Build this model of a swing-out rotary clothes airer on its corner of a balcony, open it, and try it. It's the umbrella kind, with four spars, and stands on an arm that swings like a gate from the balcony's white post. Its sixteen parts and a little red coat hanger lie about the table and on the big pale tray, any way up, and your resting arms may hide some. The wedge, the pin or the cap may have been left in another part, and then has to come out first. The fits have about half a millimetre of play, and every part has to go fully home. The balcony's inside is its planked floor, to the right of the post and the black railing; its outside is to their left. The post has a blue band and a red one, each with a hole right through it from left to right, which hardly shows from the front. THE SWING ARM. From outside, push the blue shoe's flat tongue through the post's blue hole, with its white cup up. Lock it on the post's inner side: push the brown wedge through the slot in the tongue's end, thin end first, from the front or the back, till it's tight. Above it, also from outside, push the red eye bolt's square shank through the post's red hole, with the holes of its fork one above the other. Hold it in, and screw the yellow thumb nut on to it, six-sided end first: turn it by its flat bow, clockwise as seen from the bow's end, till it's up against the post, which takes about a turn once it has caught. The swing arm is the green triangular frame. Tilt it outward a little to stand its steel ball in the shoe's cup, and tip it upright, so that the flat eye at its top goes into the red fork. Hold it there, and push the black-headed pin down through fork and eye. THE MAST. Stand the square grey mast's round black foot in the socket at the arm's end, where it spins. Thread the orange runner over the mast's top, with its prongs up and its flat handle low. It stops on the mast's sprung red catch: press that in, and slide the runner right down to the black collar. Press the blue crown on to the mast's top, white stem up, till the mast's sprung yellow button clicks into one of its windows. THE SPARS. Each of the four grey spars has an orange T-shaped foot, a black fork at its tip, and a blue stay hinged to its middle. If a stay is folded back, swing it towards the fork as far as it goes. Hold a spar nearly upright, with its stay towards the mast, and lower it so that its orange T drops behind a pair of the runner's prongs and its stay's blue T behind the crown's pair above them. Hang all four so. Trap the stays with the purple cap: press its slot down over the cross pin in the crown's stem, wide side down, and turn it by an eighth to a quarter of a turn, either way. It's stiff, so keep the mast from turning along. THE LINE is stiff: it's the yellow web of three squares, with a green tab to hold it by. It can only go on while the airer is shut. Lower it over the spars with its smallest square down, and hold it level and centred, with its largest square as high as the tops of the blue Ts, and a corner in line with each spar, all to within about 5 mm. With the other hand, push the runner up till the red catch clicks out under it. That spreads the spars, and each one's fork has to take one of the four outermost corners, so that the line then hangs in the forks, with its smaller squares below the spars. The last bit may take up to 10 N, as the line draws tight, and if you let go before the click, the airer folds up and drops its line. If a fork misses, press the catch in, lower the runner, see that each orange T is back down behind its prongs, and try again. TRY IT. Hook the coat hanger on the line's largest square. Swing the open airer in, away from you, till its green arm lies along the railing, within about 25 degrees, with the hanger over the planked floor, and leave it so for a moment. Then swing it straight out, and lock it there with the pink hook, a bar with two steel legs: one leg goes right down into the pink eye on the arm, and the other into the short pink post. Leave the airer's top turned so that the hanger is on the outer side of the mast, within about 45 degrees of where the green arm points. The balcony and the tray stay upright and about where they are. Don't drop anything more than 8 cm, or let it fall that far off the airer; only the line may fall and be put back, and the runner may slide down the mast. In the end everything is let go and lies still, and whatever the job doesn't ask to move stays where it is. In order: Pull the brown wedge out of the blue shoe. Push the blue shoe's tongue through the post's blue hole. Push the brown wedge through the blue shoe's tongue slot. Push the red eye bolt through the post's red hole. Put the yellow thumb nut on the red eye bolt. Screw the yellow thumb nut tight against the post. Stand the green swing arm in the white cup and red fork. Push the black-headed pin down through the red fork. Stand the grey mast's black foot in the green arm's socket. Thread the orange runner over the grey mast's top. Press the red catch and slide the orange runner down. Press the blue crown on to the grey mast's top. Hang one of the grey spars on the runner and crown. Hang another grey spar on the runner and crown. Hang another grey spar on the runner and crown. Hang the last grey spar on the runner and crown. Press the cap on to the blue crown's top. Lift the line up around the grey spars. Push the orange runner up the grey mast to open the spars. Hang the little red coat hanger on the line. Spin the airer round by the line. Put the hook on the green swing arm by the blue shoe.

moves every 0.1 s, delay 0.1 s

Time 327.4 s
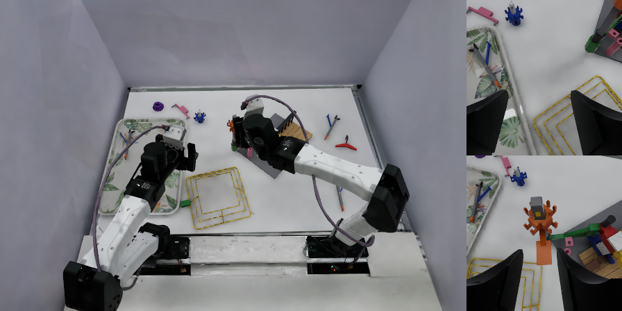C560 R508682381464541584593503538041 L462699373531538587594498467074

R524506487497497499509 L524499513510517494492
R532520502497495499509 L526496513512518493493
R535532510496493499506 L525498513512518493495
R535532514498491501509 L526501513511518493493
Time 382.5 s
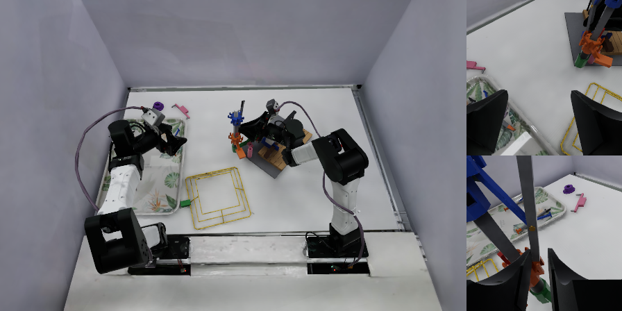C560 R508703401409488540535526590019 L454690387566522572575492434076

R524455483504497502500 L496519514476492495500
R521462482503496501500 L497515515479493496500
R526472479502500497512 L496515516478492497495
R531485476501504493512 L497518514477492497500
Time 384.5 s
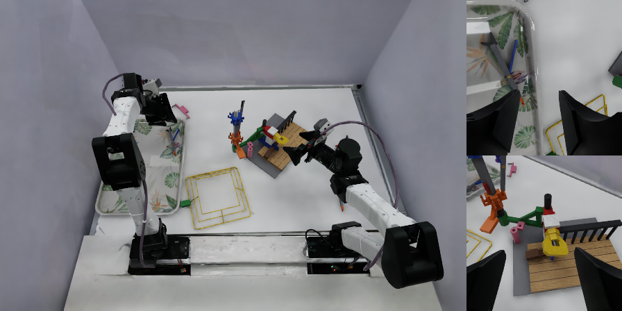C560 R553694379433511574574496567082 L439713412535582546592461499046

R505511492495501498500 L496535483468490508495
R502506493497499499500 L496533479469491509492
R499503494 L497530476471492509495
R499501494 L499524476475494508500
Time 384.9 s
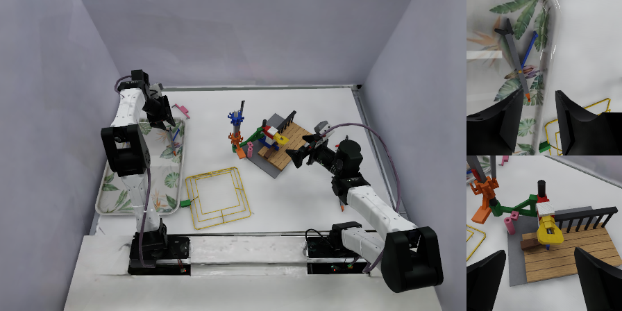C560 R556697379436516575576495565082 L437721413525593528594470516037

R498500494 L500519476478495507495
R499500495 L501516477481496506495
R499501496 L501514478483497505500
R498502497 L502514480484497504500
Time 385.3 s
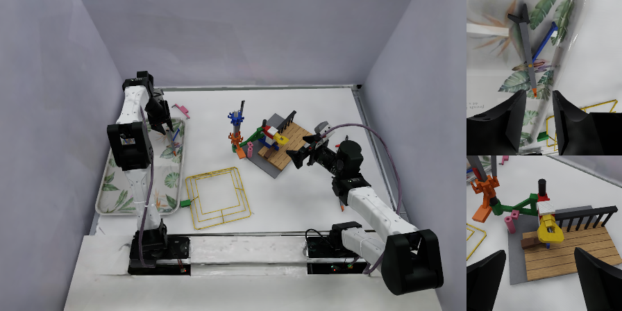C560 R556697378436516575576495565082 L435726410517597515595480524032

R498501498 L503514481484498504500
R498500499 L503514482485498504500
R498499499 L505512482486499503500
L505509483488499502500
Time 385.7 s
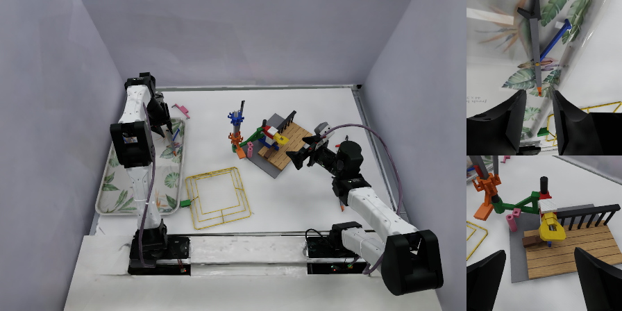C560 R556698377435517574575496566082 L434728408513599507595485528032

L506505485491499501500
L506504487492500501500
L506504488493500500500
L506504488493500500500
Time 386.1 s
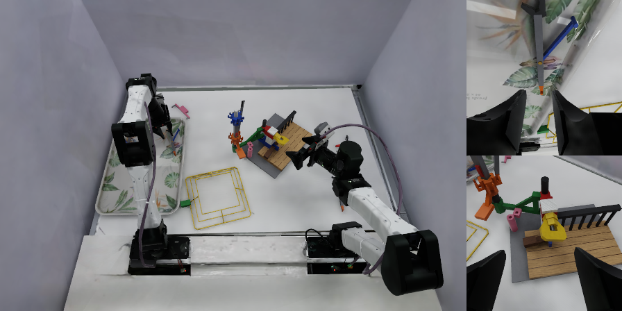C560 R556698377435517574575496566082 L433729407512599504595487529032

L506504490494500500500
L504504493496500500500
L502502496
hold
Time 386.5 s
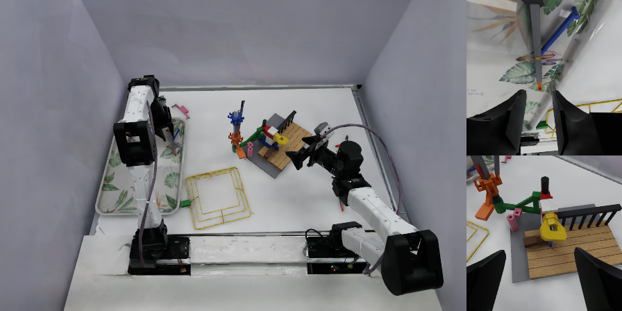C560 R555698377435517574575496566082 L435730405512599499595489529032

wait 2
L500510500
L501518500500500501500
L501519499
L501519503
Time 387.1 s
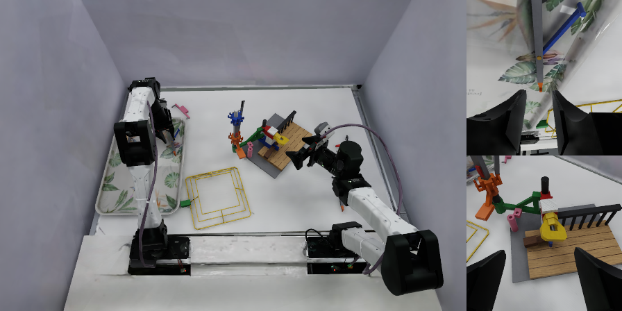C560 R555698377435517574575496566082 L435733402512599496595490530032

L502517507504500501500
L502517507504500501500
L502514508504500501500
L501511509504500501500
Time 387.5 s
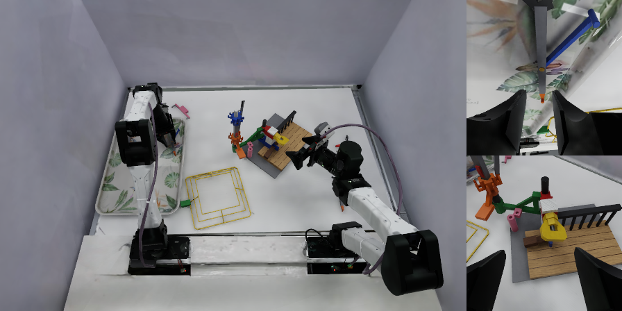C560 R555698377435517574575496566082 L436738402511599495595491530032

L501510508504500501500
L501512506
L502514504
L502512505
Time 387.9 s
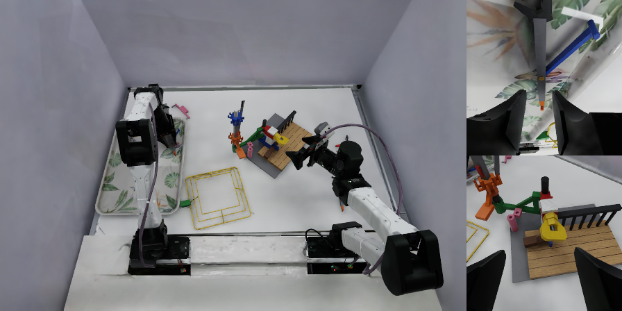C560 R555698377435517574575496566082 L436740403511599497595491530032

L502510504
L501508504
L501506503
L501505503
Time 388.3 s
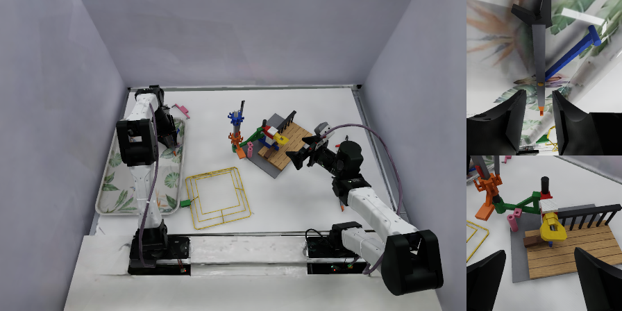C560 R555698377435517574575496566082 L436742403510599497595491530032

L501505503
L501505503
L501504502
L501504502
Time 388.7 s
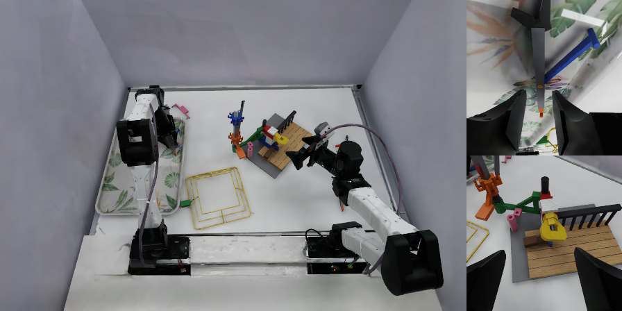C560 R555698377435517574575496566082 L436742404510599498595491530032

L500503501
hold
hold
hold
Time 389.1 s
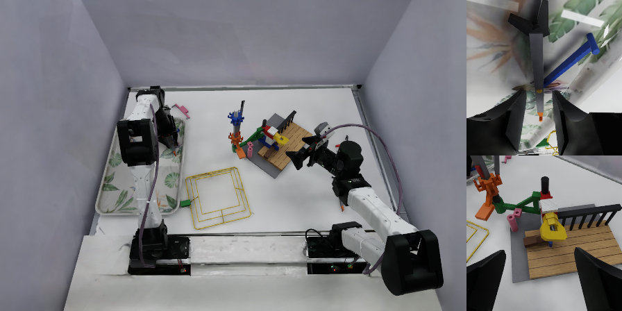C560 R555698377435517574575496566082 L436743404510599498595491530032

hold
L500499500500500500468
L500499500500500500468
L500499500500500500480
